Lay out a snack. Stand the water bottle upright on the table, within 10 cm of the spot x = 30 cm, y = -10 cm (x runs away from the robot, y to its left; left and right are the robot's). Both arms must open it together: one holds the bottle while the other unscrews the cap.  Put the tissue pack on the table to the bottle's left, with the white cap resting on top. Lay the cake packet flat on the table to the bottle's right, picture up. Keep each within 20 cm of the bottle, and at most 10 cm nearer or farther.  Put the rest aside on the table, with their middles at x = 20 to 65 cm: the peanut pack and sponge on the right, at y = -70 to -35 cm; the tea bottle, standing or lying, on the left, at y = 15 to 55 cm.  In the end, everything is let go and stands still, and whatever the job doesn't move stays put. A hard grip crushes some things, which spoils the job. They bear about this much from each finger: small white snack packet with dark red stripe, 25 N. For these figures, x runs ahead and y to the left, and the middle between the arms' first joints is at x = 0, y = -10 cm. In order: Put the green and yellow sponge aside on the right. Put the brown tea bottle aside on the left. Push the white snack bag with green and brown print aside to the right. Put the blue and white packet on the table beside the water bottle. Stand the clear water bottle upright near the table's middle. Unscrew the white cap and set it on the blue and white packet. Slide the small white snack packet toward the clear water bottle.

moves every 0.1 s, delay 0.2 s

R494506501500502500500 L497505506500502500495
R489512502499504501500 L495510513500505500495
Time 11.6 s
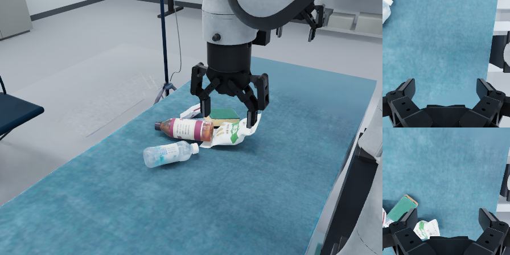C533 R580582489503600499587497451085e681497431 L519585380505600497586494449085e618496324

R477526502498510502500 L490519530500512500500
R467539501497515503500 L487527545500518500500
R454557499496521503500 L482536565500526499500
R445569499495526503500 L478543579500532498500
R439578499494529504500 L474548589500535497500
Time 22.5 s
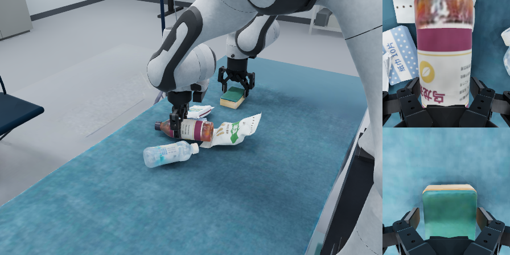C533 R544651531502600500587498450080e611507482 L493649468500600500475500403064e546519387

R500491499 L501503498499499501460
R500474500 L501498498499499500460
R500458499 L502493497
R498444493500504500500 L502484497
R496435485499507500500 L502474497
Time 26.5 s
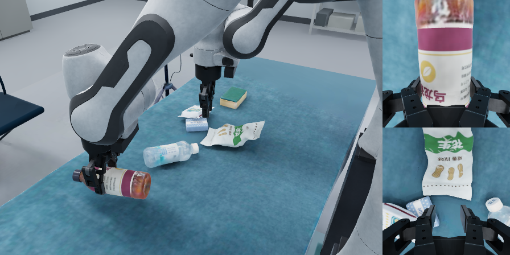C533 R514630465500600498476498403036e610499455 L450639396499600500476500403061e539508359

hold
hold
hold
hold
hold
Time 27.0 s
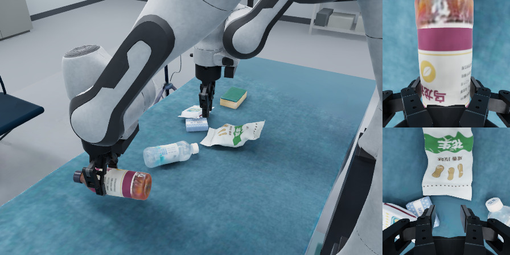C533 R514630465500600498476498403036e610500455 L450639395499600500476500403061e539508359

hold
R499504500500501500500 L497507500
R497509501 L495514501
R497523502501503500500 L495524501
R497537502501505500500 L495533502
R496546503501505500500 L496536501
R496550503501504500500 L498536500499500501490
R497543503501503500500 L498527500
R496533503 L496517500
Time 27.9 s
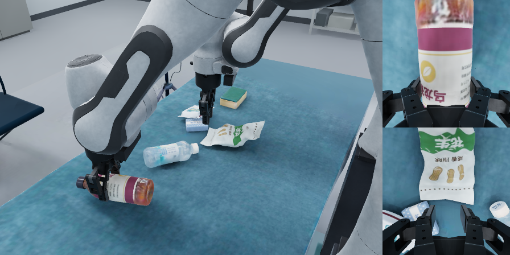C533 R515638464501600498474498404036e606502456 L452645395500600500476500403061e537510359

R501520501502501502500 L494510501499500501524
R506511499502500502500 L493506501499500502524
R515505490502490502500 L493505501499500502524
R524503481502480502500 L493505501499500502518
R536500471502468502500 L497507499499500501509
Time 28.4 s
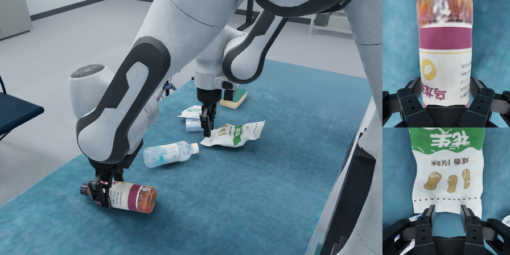C533 R516648464502600497474497404036e601506457 L452649395501600500476500403071e535512360

R546497466502459502500 L501507498
R556494469502454502500 L502502498
R561493474502452502500 L502497498
R565492484501451502500 L503480498
R567492492501451503500 L503464497
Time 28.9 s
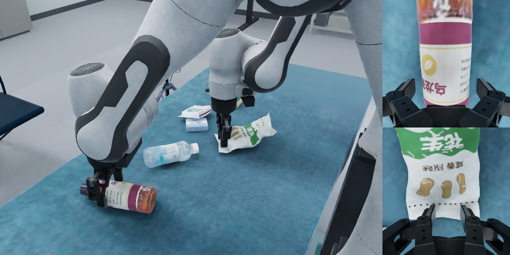C533 R528650453503600497516497401036e605503455 L451648395499600500475500403085e536511360

R568493502501452503500 L509444493499498499500
R568493509502453503500 L515430488499496499500
R563494520502462503500 L526426478499493498473
R557495529502470503500 L537429469499490498473
R549496539502482503500 L547437460499487498476
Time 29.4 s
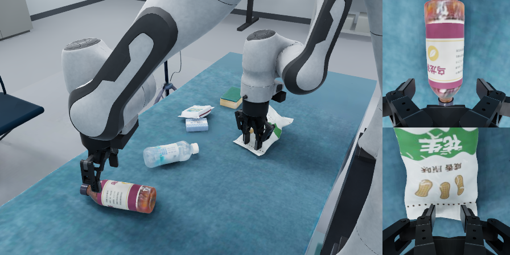C533 R551650449504600498569496428036e617496454 L450633395498600500476499403083e543505357

R544496546501490502500 L553444456500485498485
R540496549500496501500 L554452458501485498494
R539496552500498499500 L552457461501486498500
R538497552499499498500 L542470471501489498500
R538497552499499496500 L532481480501491498500
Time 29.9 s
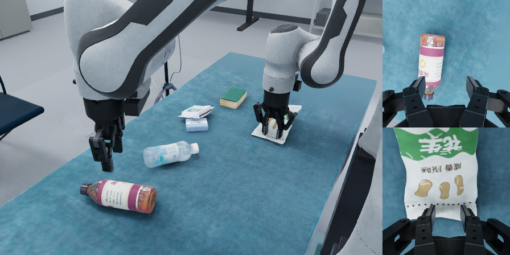C533 R568649464504600498582495443036e626493455 L461609382498600498490498401057e563493349

R536497547498499496500 L522493490501494498500
R534497543498499496500 L515501496501495498500
R527497532498499497500 L511505498501497498500
R521498522 L508506499501497498500
R514498510 L507505500501497498500
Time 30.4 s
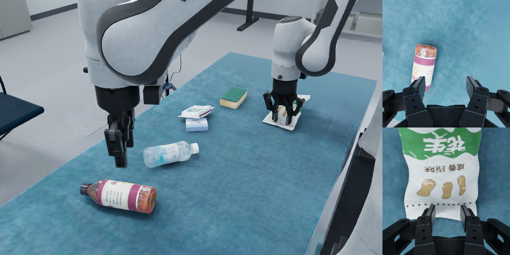C533 R580649483508600496582491443036e631492459 L469601375498600498497498400057e575490345

R511498502 L506504500501497498500
R507494496 L505503500
R505490493 L504501500
R496478489 L502500499
R486467484
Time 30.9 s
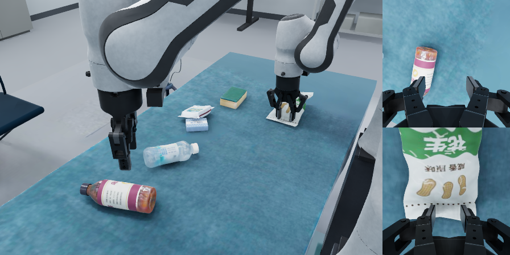C533 R583649487510599495582489443036e633491459 L470602376499600499499499400057e575490345

R466458482501496501540
R448453483501494502540
R431462487501488503540
R420474490501484503537
R415489492500480502528
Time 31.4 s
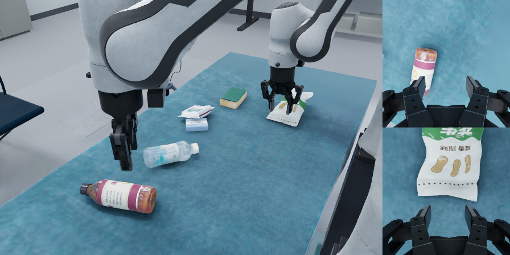C533 R574638483509600496585490448053e638490453 L471602375500600499500499400057e575490345

R413502494500476501519
R412510497500474500510
R411515499500473499500
R410515500500473499500
R409514500500474500500
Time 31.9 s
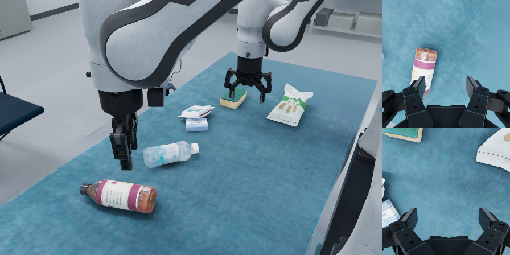C533 R544631480503600499596497472085e629492456 L471602375500600499500499400057e575490345

R417513500501476500500
R426511500501479500500
R444508501501484499500
R459503501502488499500
R475502502502492499500
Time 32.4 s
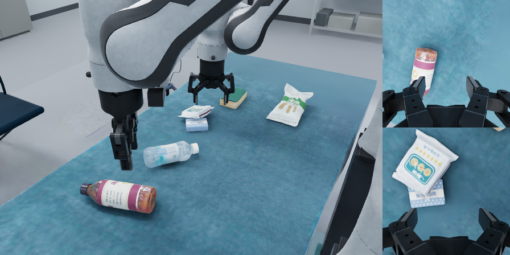C533 R516632479500600499600500501085e611501464 L471602375500600499500499400057e575490345

R486502502502495499500
R493502502502497498500
R496503501502498498500
R496503501502498498500
R496503501502498499500
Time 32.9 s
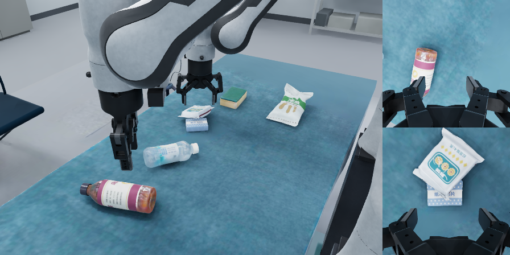C533 R508632479500600499600500508085e606504466 L471602375500600499500499400057e575490345

R496503501
R498503501
R499502501
hold
R500499502
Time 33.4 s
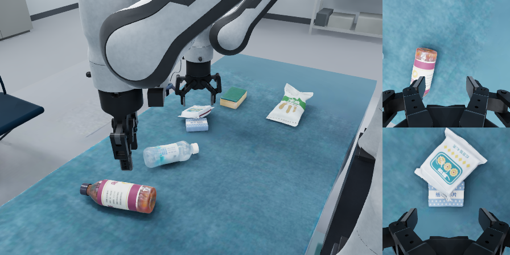C533 R507633479501600500599499510085e605505466 L471602375500600499500499400057e575490345

R501499502
hold
hold
hold
hold
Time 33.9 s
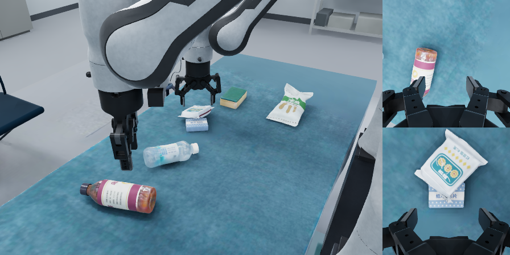C533 R507633480501600500600499510085e604505466 L471602375500600499500499400057e575490345

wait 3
R498504500
R496509501
R495524500
R494537499
R492547499
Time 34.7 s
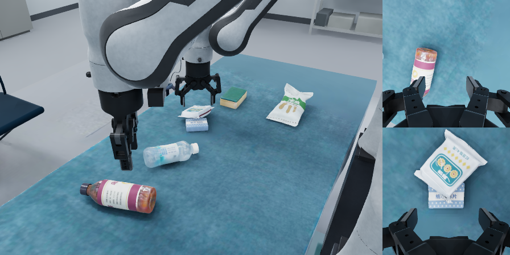C533 R507634480502600501600498509085e604506466 L471602375500600499500499400057e575490345

R491551499
R490544500
R490535501
R492526501
R494519500
